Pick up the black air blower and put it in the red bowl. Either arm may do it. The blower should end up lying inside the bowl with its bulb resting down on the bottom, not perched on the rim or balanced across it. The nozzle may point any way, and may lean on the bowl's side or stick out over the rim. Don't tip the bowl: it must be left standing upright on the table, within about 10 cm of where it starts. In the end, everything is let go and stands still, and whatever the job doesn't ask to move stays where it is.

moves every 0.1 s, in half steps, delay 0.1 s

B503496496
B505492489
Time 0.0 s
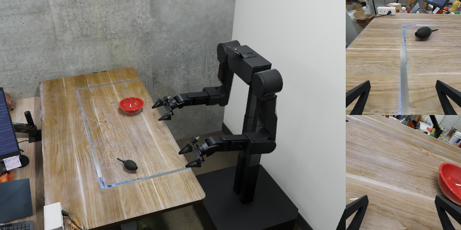C534 R473791681412536469458469585099e577787740 L512791575411535471468498595099e628790604

B508489484
B510486481
B511485480
B511484479
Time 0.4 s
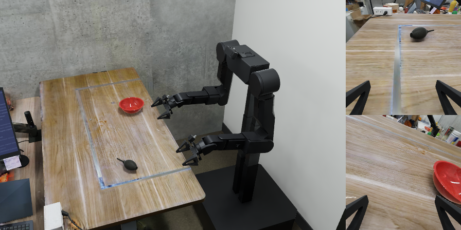C534 R470791687411536472460469586099e577787743 L506791580410535473471498596099e625790606

B511484480
B511484480
B511484480
B511484480
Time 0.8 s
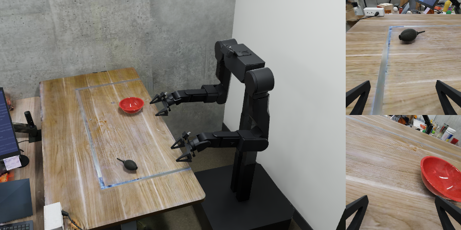C534 R467791696410536475463469588099e576787748 L499791588409535477474498597099e618790609

B510484480
B510485480
B510485480
B511485480
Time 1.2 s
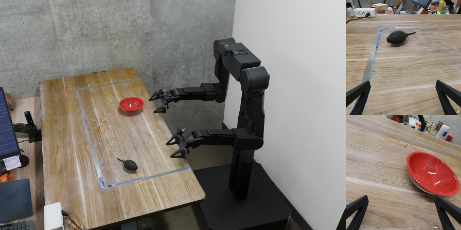C534 R465791705409536479467469589099e575787753 L492791596408535480478498598099e612790612

B511485479
B511484480
B511484479
B511484480
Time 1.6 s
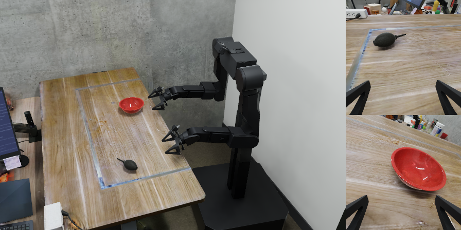C534 R462791714408536482470469590099e575787757 L486791604408535484482498598099e606790615

B511484480
B511485480
B511485479
B511485480
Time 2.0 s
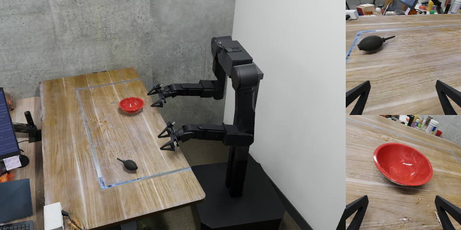C534 R460791723408536486474469592099e575787762 L480791612407535487486498599099e600790619

B511485479
B511484480
B511484480
B511484480
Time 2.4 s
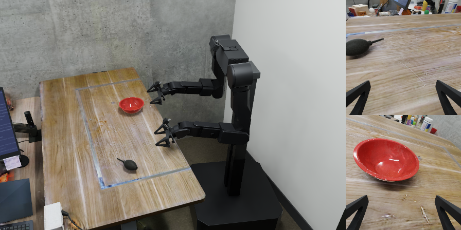C534 R459791732407536489478469592099e574787767 L474791620407535491490498599099e595790623

B511485480
B511485479
B511485479
B511485480
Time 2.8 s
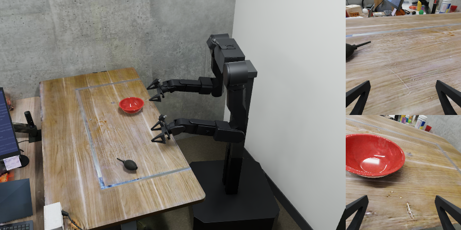C534 R458791741407536493481469593099e574787772 L468791629406535495493498600099e589790627

B511485480
B511485480
B511485480
B511485480
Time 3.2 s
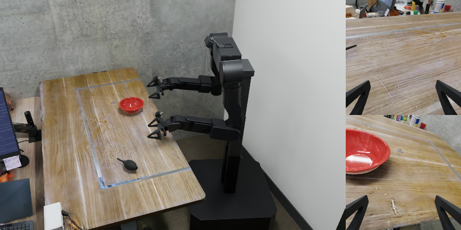C534 R457791751407536497485469594099e575787776 L463791638406535498497498600099e584790631

B511484479
B509488485
B506492491
B504496496
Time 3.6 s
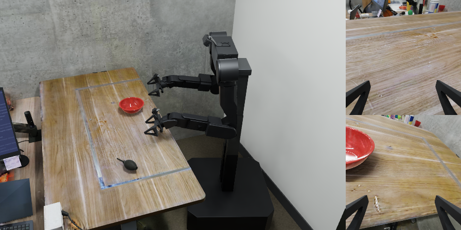C534 R456791759407536500488469594099e575787780 L459791646406535501501498600099e580790635

hold
hold
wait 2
L498490480496504494491
L494482462492508488491
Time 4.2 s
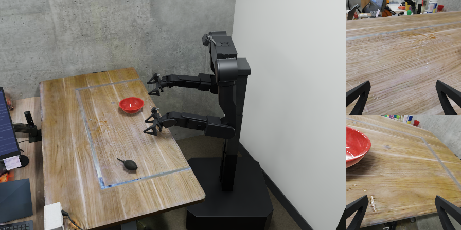C534 R456791760407536500488469594099e575787781 L459792647408538503502498600095e578790632

L486462430488510488495
L480450418486510490500
L482454426484508492500
L484464430486510490500
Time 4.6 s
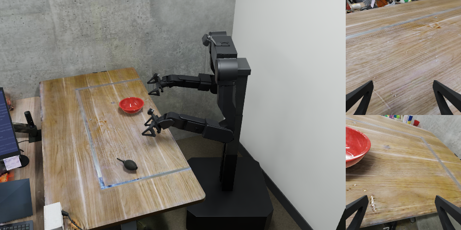C534 R456791760407536500488469594099e575787781 L457788635413550507510505599090e573786620

L484470430488512486500
L484474422486508488500
L484482420486508486500
L486492422488510480500
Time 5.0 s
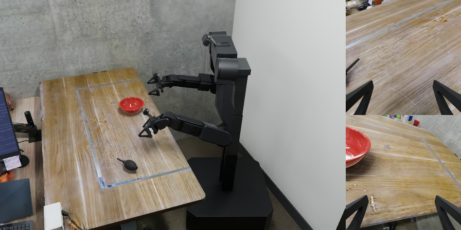C534 R456791760407536500488469594099e575787781 L456784624420559512522510597090e568779606

L482488420488506484500
L482488416488506486500
L488496420488510482500
L486498418486508482500
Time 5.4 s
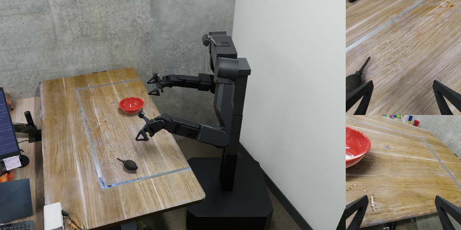C534 R456791760407536500488469594099e575787781 L454782611429569513531514594090e562771594

L484496420488508482500
L486502424488510480500
L488504424488506482500
L488502422488506482500
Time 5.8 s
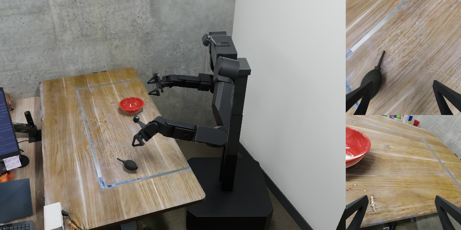C534 R456791760407536500488469594099e575787781 L452781597439578512540518590090e557760584

L490506428490510480500
L488506426490506482500
L492504444494500490500
L496508460494502490500
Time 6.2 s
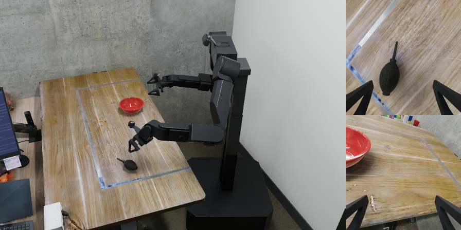C534 R456791760407536500488469594099e575787781 L450782586447584511547519586090e551752579

L498510464494504488500
L494500458494502490500
L496500458494500492500
L498502468496500494500
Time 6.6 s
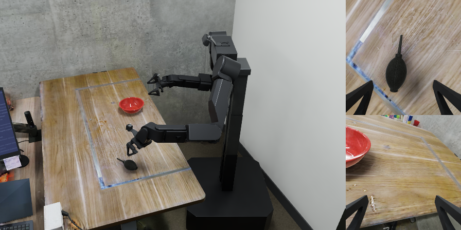C534 R456791760407536500488469594099e575787781 L449784582453588510552518584090e548748577

L500504474496500494500
L500502472496500494500
L498498472496502496500
L498498470496500496500
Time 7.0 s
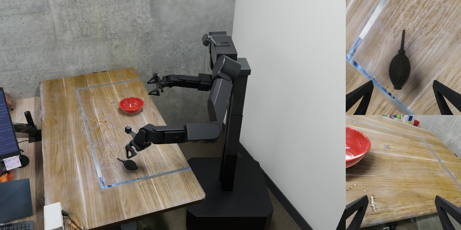C534 R456791760407536500488469594099e575787781 L449785579456589510555517582090e546746577

L500498474
L500498482
L500498488
L500496490
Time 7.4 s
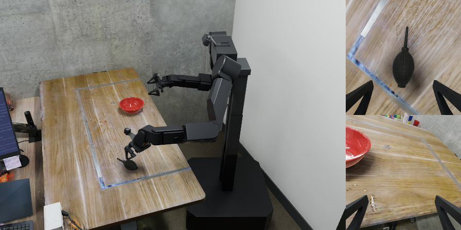C534 R456791760407536500488469594099e575787781 L449785577457590510554517582090e545745576

L500496490
L500496492
L500498494
hold
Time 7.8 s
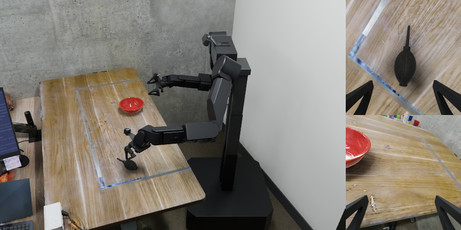C534 R456791760407536500488469594099e575787781 L449785576457590509554518582090e545744576

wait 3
L492514500498500498500
L484530502496498496500
L480546510500496494500
L478560522502498494500
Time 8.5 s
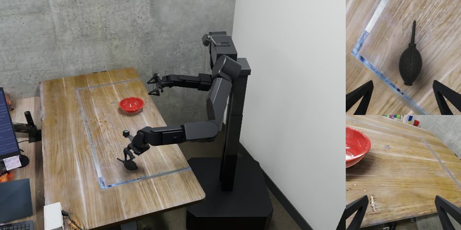C534 R456791760407536500488469594099e575787781 L447788573459591504553520582090e542744577

L482564526502498492495
L486558520502496494495
L488548518502498496490
L492544518502500496490
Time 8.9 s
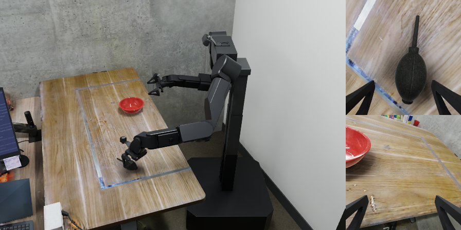C534 R456791760407536500488469594099e575787781 L445799574462593502552519583082e538746580

L494534518504500498490
L496526520504500498492
L496518518502500498490
L494514520502500500490
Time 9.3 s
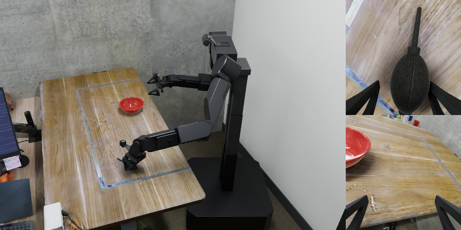C534 R456791760407536500488469594099e575787781 L445803574464593502552519583066e537746581

L494510520504500500490
L496508518504502500490
L494508518504502500490
L494506518502502500490
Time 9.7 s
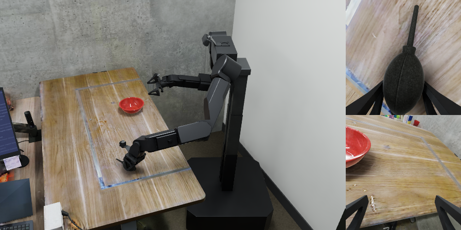C534 R456791760407536500488469594099e575787781 L444803574463593501551519584051e536747581

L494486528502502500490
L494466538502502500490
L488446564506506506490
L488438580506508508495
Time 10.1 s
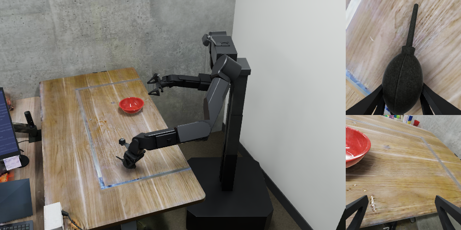C534 R456791760407536500488469594099e575787781 L444798579466594502552517584045e536748582

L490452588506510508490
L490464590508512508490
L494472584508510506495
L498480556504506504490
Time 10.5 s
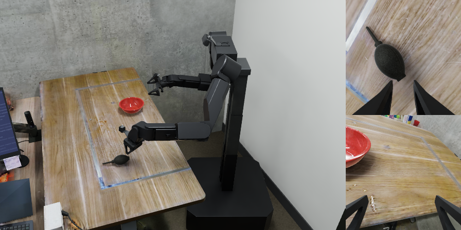C534 R456791760407536500488469594099e575787781 L442790593463593507555516582028e536751584

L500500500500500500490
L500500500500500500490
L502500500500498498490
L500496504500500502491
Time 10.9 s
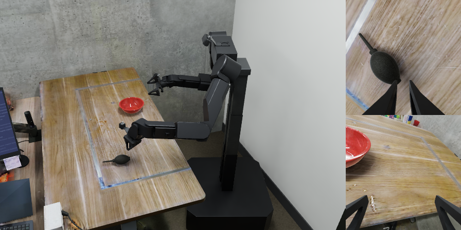C534 R456791760407536500488469594099e575787781 L442790596464593508556515582013e536752586

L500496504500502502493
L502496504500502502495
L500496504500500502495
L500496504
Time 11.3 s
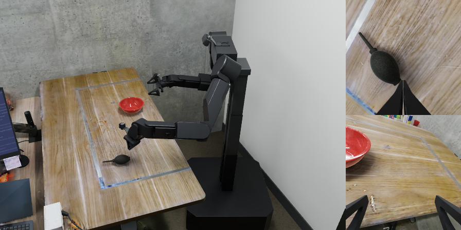C534 R456791760407536500488469594099e575787781 L442790596463593508556515582000e536752586

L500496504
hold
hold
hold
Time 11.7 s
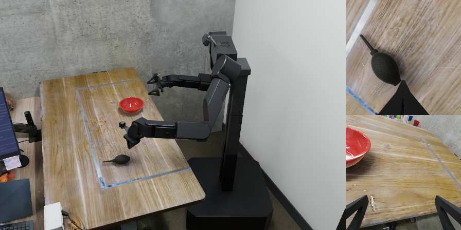C534 R456791760407536500488469594099e575787781 L441789596462592508556516581000e536752586

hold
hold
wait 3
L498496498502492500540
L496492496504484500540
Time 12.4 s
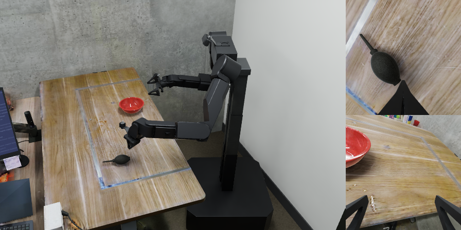C534 R456791760407536500488469594099e575787781 L441789595462592507553516583010e536753586

L492490496508478500540
L488490496510472502540e498500502
L488490492510468502540e498498500
L492492490506470500531
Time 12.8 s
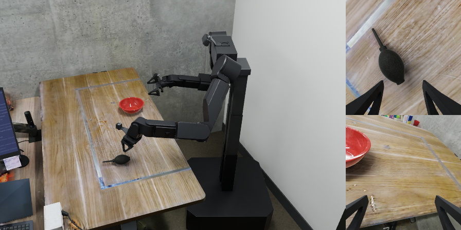C534 R456791760407536500488469594099e575787781 L439787593460591504534511594074e536754587

L490496488508470500515
L486498494510468500505
L486500492510468500500
L484500490510468502500e488496504
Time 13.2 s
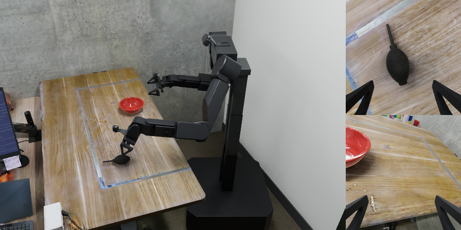C534 R456791760407536500488469594099e575787781 L437787591459591500511505599088e535756589

L484502488508466500500e488492502
L488504488506470498500
L478516486504482498500
L474542500504496494500
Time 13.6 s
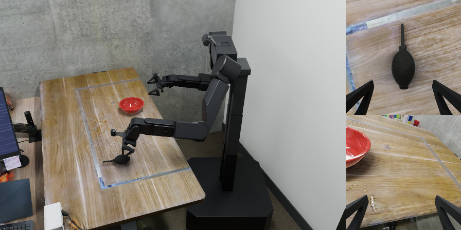C534 R456791760407536500488469594099e575787781 L435789588459591496490500599088e533757591

L484536498502498492500
L490536498500498490495
L488532496500500494495e480482498
L486534500502500494495e478480498
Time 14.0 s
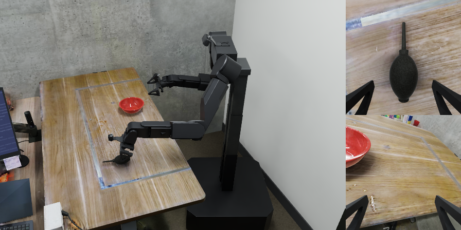C534 R456791760407536500488469594099e575787781 L432796588462592496489499599084e529756593

L496530494500500492490
L498522488500498496495
L496516492500498498493
L496514496
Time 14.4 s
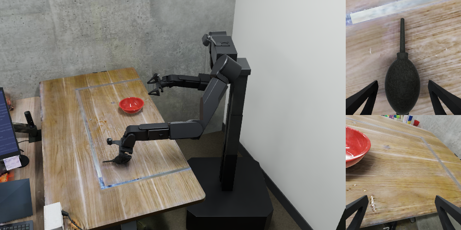C534 R456791760407536500488469594099e575787781 L432801588464593496489500599075e528755593

L494516500
L494512502500500496500
L494510502
L494504500500502498495
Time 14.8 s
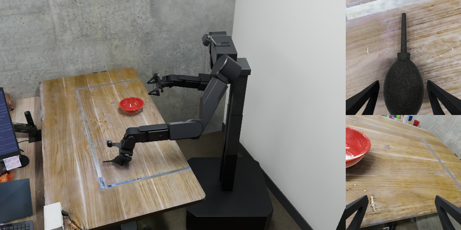C534 R456791760407536500488469594099e575787781 L431804588465594496489500599071e527755594

L494504498500500498495
L496500496500500498490
L494498500500500498490
L494496500500500500490
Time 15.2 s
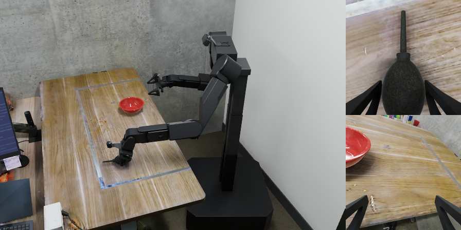C534 R456791760407536500488469594099e575787781 L431805588466594497489500599058e527755594

L494496500500500500490
L496496500500500500490
L496496500500500500490
L496496500500500500490
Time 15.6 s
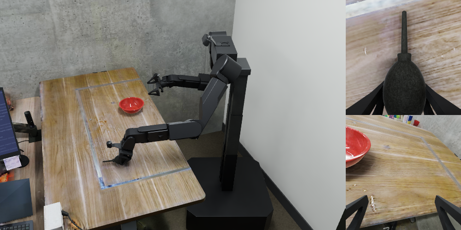C534 R456791760407536500488469594099e575787781 L431805588466594497489500599047e526755594

L496498500500500500490
L498498500500500500490
L498498500502500500495
L500498500500500500495
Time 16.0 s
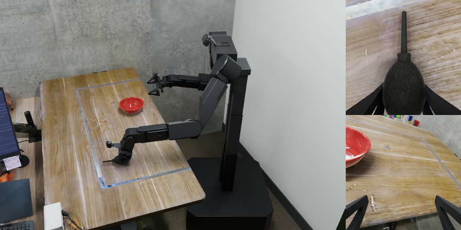C534 R456791760407536500488469594099e575787781 L431805588466594497489500599045e526755594

L500480508500500500495
L500460520500500500505
L494440548500506506500
L492430572500512510500
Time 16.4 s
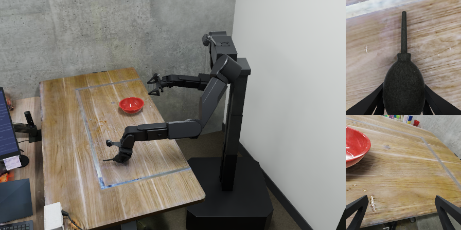C534 R456791760407536500488469594099e575787781 L431800591468595496489500599045e526755595

L494442584502516512500
L502464584502516510500
L508476576502514506500e508506502
L506482552502510506500e504496494
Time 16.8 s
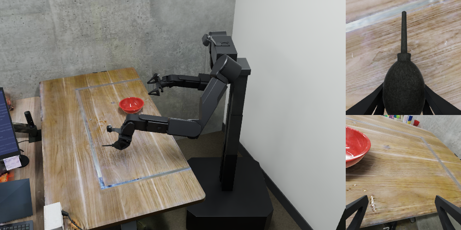C534 R456791760407536500488469594099e575787781 L430791606462592502497497600046e526757596

L506482550498512506500
L508480550498510506500
L506478568500512506500
L508490560500510504500
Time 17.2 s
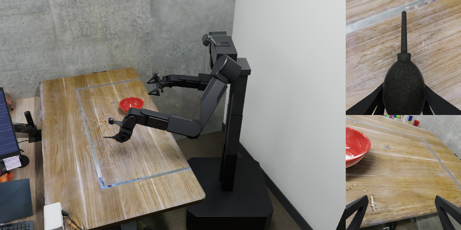C534 R456791760407536500488469594099e575787781 L430786616459591504503497600046e525757597

L506494564500512506500e496498502
L510494566500512506500e496494498
L510488572498516504500
L506484544500510506500
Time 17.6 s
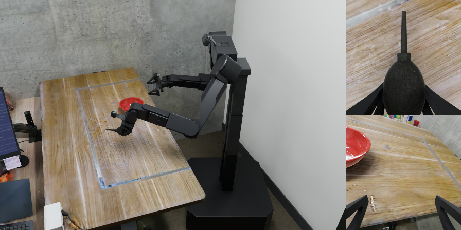C534 R456791760407536500488469594099e575787781 L431786629457590508511497599046e524758600

L502484554502508506500
L504488570500510506500
L504486588502516508500e482498516
L502486564502512506500e486488502
